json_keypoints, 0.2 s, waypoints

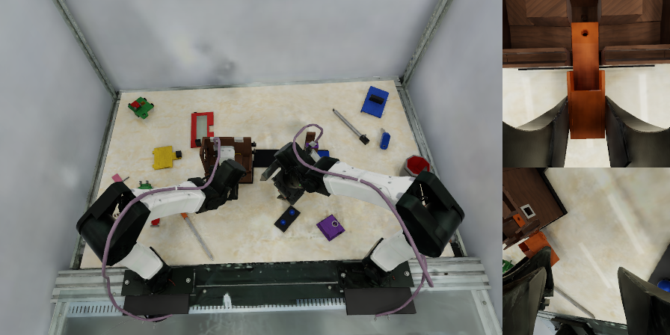R 254 -33 93, 46 29 -84, -55 -64 -53, 75. L 281 110 43, 70 -6 -71, -8 -100 0, 32. Camera -194 7 963, 51 2 -86, -2 -100 -4
{"right": {"points": [198.7, -68.1, 193.3, 280.6, -2.5, 118.1, 227.9, -63.6, 67.7]}, "left": {"points": [197.4, 117.4, 129.1, 278.9, 84.3, 43.5, 283.1, 136.2, 43.3]}}

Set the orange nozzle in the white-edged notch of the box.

{"right": {"points": [198.9, -68.6, 193.6, 280.4, -3.1, 118.1, 227.9, -63.8, 68.0]}, "left": {"points": [207.0, 116.9, 130.1, 289.0, 99.4, 43.8, 290.8, 119.5, 43.7]}}
